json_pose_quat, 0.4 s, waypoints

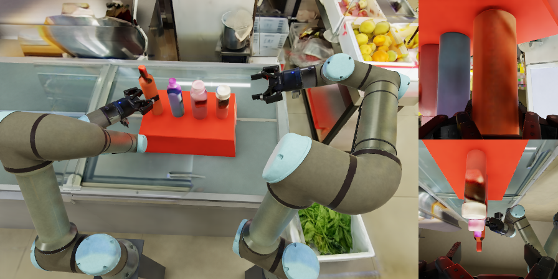R 563 -166 376, 2 94 -33, -100 0 -7, 88. L 621 236 262, 71 -69 -13, 70 71 5, 57. Camera -90 -43 1056, 53 3 -85, 5 -100 0
{"right": {"position": [0.563, -0.166, 0.376], "rotation": [0.429, -0.591, 0.563, 0.388], "gripper": 0.088}, "left": {"position": [0.621, 0.236, 0.262], "rotation": [0.617, 0.301, 0.688, -0.235], "gripper": 0.057}}

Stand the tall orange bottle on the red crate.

{"left": {"position": [0.621, 0.236, 0.258], "rotation": [0.617, 0.302, 0.687, -0.235], "gripper": 0.018}}
